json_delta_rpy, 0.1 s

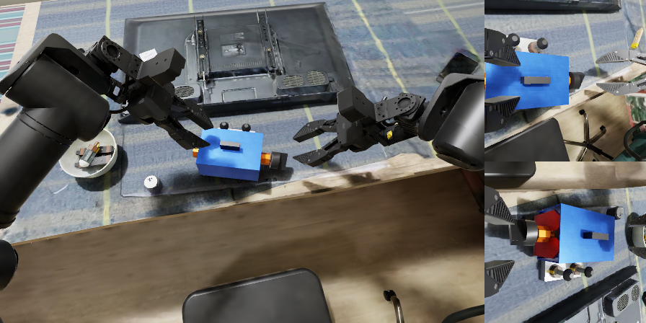R 438 -159 101, 17 62 -76, 97 -25 1, 48. L 483 64 161, -17 -56 -82, -95 30 -1, 40. Camera 184 30 691, 38 -7 -92, -17 -98 0

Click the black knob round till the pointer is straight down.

{"right": {"position": {"x": -3.3, "y": 6.9, "z": -3.0}, "rotation": {"roll": -0.3, "pitch": 0.5, "yaw": 0.0}, "grip": 0.52}, "left": {"position": {"x": 5.2, "y": 12.8, "z": -12.6}, "rotation": {"roll": -2.1, "pitch": 0.5, "yaw": 0.2}, "grip": 0.39}}
